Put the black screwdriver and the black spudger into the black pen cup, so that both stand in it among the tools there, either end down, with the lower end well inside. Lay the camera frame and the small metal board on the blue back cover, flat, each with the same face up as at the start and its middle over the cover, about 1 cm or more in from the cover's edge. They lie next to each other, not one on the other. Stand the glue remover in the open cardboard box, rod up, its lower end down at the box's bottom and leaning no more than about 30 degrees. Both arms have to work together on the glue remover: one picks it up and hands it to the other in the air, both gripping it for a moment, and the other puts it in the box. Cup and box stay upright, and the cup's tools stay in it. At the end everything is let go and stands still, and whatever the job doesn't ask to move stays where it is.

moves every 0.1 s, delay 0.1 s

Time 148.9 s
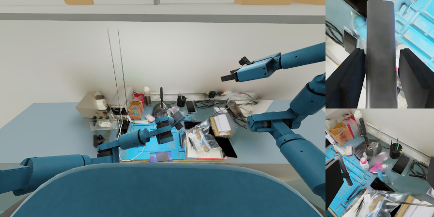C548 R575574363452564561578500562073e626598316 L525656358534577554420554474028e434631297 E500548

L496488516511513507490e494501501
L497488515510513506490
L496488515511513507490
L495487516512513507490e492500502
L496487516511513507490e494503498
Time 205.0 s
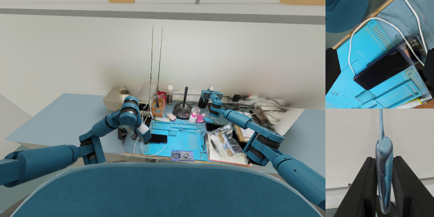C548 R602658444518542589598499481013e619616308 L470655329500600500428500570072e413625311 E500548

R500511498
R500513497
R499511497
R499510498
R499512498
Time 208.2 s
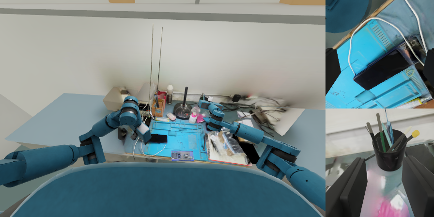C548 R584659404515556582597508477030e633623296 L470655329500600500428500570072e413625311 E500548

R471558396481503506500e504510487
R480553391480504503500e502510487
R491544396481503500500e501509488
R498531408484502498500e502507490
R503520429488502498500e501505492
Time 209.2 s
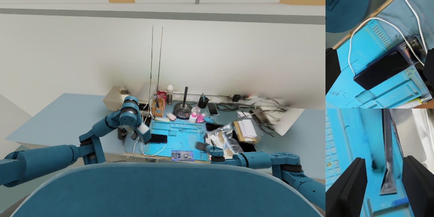C548 R573691333517586547594500466030e634629288 L470655329500600500428500570072e413625311 E500548

hold
R501500500500501500495
R501501500500500500495
R501502500
R502502500
R501502500e498507492
R501502500e497508491
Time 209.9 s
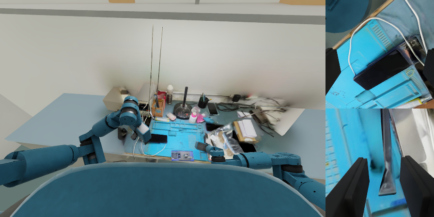C548 R573692333517586548594501466027e635630287 L470655329500600500428500570072e413625311 E500548

R502502499
hold
R500501500
R500502500
R500502500e497506493
R500502500e496507492
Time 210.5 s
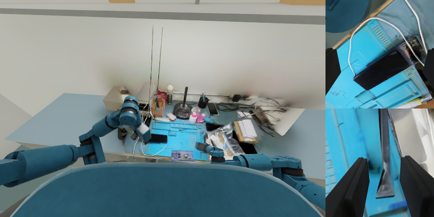C548 R574693333517586548594500466027e635632284 L470655329500600500428500570072e413625311 E500548

R500503499
hold
R500501500
R500502500
R500502500e496505493
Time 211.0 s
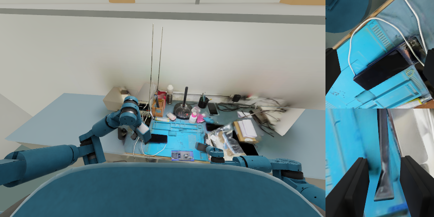C548 R574694333517586547594500465027e635633282 L470655329500600500428500570072e413625311 E500548

R500500500
R500500500
hold
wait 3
R500499500500500500494
R500499500500500500494
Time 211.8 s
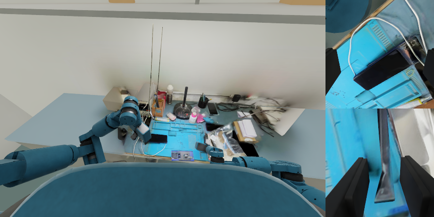C548 R574694333517586548594500466025e634634280 L470655329500600500428500570072e413625311 E500548

R501500500500500500489
R501500500500500500489
R500499500500500500491
R500499500500500500492
R500500500500500500493
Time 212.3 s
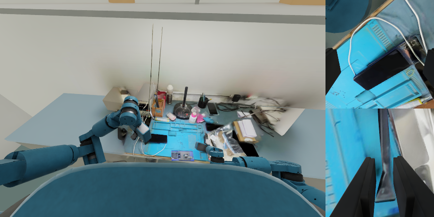C548 R574694333517586548594501466015e634634280 L470655329500600500428500570072e413625311 E500548

R500500500500500500495
R500499500500500500504
R498498501
R495497501
R495490501
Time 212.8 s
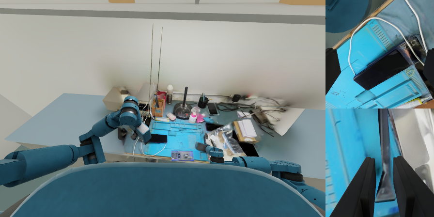C548 R573694333517586547594500466015e634635281 L470655329500600500428500570072e413625311 E500548

R495483502
R495478502e492503502
R495476502e491503501
R496487501
R499497501
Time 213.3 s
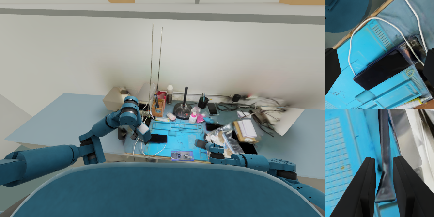C548 R572685334517586547594500465015e630635282 L470655329500600500428500570072e413625311 E500548

hold
hold
R500499501e499500500
R500498502501502501500e499499501
R501497504502505502500e500499502
R502495507502507503500e500498502
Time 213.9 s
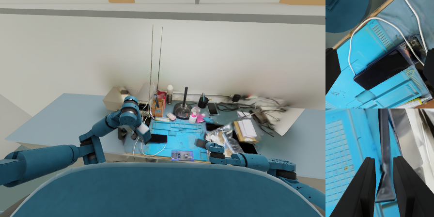C548 R571685334517586548593502463015e630635283 L470655329500600500428500570072e413625311 E500548

R502494509503510505500e500498503
R503493510504512506500e501497503
R504491512504513507500e501497503
R505490514504515508500e500497504
R505489515505517509500e500496505
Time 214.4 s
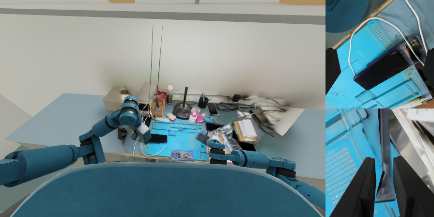C548 R573681340518585550582515444015e630634285 L470655329500600500428500570072e413625311 E500548

R505488516506518510500e500496505
R506487517506519511500e500496506
R506486518506521512500e499495506
R506485518507522512500e499495507
R507484519507522513500e499495507
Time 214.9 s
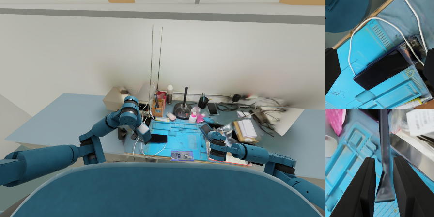C548 R576674349520583552550537422015e630632287 L470655329500600500428500570072e413625311 E500548

R507484519507523514500e500495507
R508483519508524514500e500494507
R508483519508524515500e500494507
R509482519508524516500e500494507
R509482519508525516500e499494507
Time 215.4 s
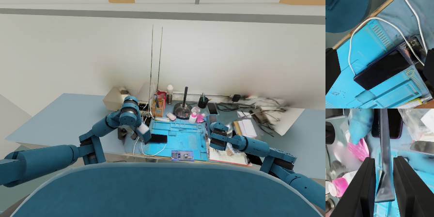C548 R581665359522581555497557418015e630629291 L470655329500600500428500570072e413625311 E500548

R509482518508525516500e498494507
R508481517508524516500e499494507
R508482517508524516500e499494507
R509482517508524516500e500494507
R509482515508523517500e501494506
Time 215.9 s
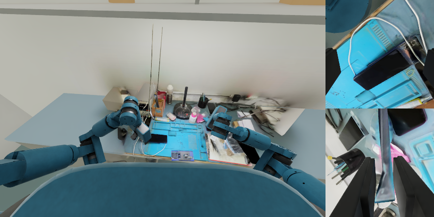C548 R587655369524579557439558446015e630625295 L470655329500600500428500570072e413625311 E500548

R509482514508523517500e501494506
R509482514507522516500e499494506
R508483514507521515500e499494506
R508484512507521515500e500494506
R508485511507519514500e500495505
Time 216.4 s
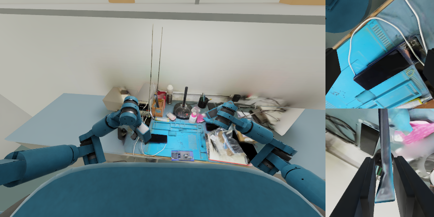C548 R591647376524578558410541483015e630623298 L470655329500600500428500570072e413625311 E500548

R507486510506518513500e500495504
R507487509505517513500e500495504
R506487509506515512500e500496503
R505489508505514511500e500497503
R505491506504512510500e500496503
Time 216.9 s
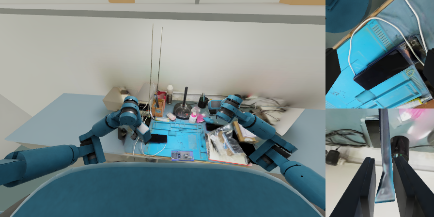C548 R595640381524577559403517518015e630620301 L470655329500600500428500570072e413625311 E500548

R505491505504510508500e501497502
R504493504503509507500e500497502
R503494504502507506500e499498502
R502496503501505504500e499498502
R501498501501503502500e500499501
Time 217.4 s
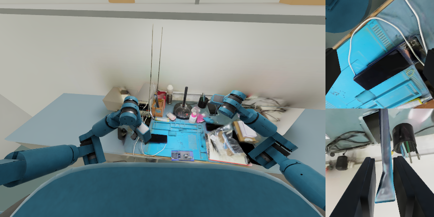C548 R597636383524576560406501535015e630619302 L470655329500600500428500570072e413625311 E500548

Re500500500
hold
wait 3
R500500504e500499500
R499500514504500500500e501498501
R499501526509501499500e503498500
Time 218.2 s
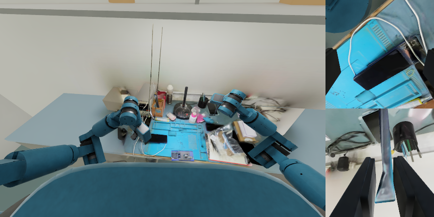C548 R597636385524576561407499537015e630619302 L470655329500600500428500570072e413625311 E500548

R500503536511501498500e503497501
R500503543513500498500e504496501
R500504546514498497500e504495501
R500504545514496495500e505495501
R499504542514494494500e504495501
